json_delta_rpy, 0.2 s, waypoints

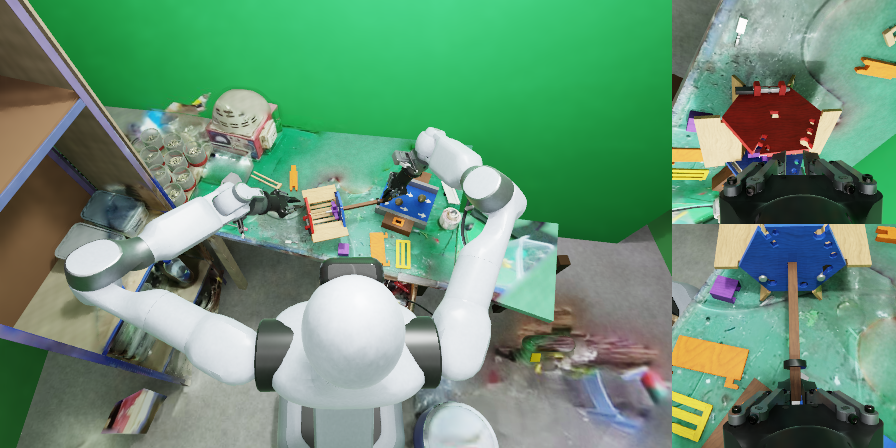R 591 -169 98, -9 41 -91, 98 21 0, 12. L 530 128 179, 42 -55 -72, 89 39 22, 19. Camera -128 30 1247, 48 -2 -88, -2 -100 1

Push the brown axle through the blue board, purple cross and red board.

{"right": {"position": {"x": 0.2, "y": -0.2, "z": -0.2}, "grip": 0.00}, "left": {"position": {"x": -7.2, "y": 4.8, "z": -23.7}, "rotation": {"roll": 0.9, "pitch": -1.1, "yaw": 1.4}, "grip": 0.22}}
